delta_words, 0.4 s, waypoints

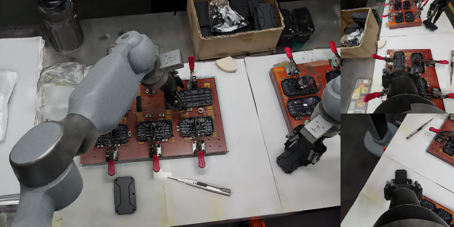R 344 1049 364, -13 99 -11, -62 0 79, 57. L 41 1028 540, 42 90 11, 12 7 -99, 70. Camera 1063, 0 90 43, 100 0 0

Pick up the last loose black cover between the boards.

R right 1 up 11 tipaway 0 close 16 L left 3 up 8 near 2 tipaway 0 open 1
